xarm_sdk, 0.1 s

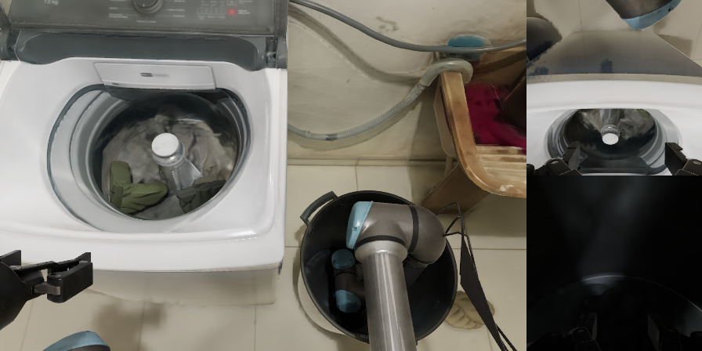R 295 -279 61, -40 -30 -87, -61 79 1, 57. L 255 358 1079, 48 0 -88, 2 100 1, 88. Camera 158 79 1575, 41 0 -91, 2 -100 0
right.set_servo_cartesian([294.7, -279.0, 60.5, 179.6, -29.7, -142.3])
right.set_gripper_position(549)
left.set_servo_cartesian([254.9, 357.8, 1079.3, 179.6, 28.6, 178.9])
left.set_gripper_position(850)

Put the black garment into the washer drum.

right.set_servo_cartesian([293.7, -279.2, 55.4, 179.4, -29.9, -142.4])
right.set_gripper_position(551)
left.set_servo_cartesian([254.8, 357.9, 1079.1, 179.5, 28.6, 178.8])
